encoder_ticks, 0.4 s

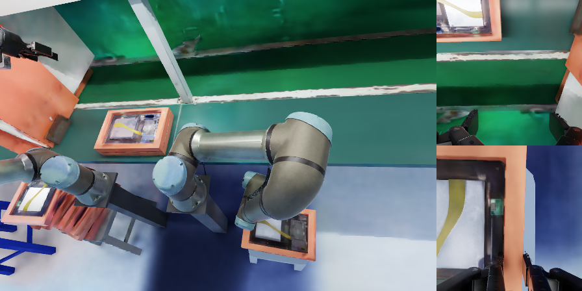R joints -16 -26 135 -200 -90 -11, 31 -593 456, 0 0 -100, 100 -8 0, 25. L joints 71 -127 113 -104 -82 -14, 375 277 1149, 48 0 -88, 2 100 1, 88. Camera -253 -540 1612, 47 22 -86, 10 -98 -19
1869,1750,3588,-227,1019,1928,25,2859,605,3335,861,1120,1883,88

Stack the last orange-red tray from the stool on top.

1869,1681,3620,-191,1019,1928,0,2859,605,3335,861,1120,1883,88
